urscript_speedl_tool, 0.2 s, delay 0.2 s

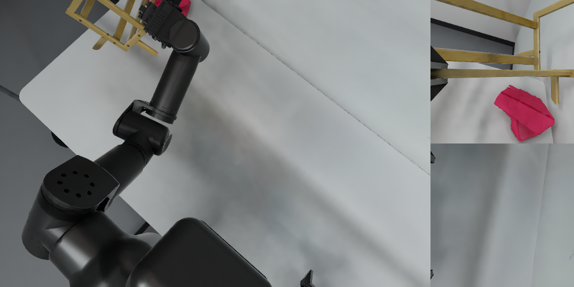R 332 908 -194, 34 60 73, 90 1 -43, 107. L -216 799 599, -43 66 61, 69 68 -26, 11. Camera 1052, 0 98 22, 100 0 0

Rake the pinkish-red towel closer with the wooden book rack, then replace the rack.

speedl(in_tool([0.000, 0.000, 0.000, 0.00, 0.00, 0.00]), a=5) # right
rq_move(0) # right
speedl(in_tool([-0.001, -0.015, 0.044, 0.01, 0.04, 0.04]), a=5) # left
rq_move(255) # left
